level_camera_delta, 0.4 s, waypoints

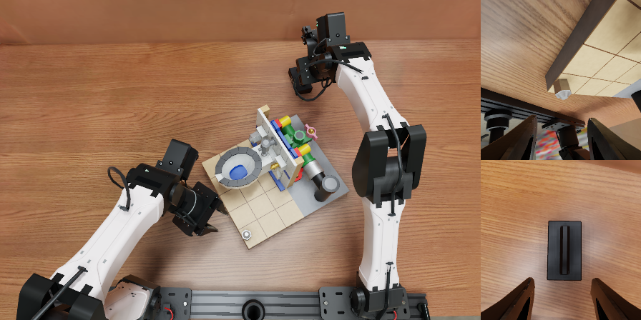R 184 784 557, -13 87 48, 97 0 25, 49. L -50 770 150, 55 82 -15, 54 -22 81, 41. Camera 888, 0 93 36, 100 0 0

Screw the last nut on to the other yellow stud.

R500500500500500500499 L515513490477481494501
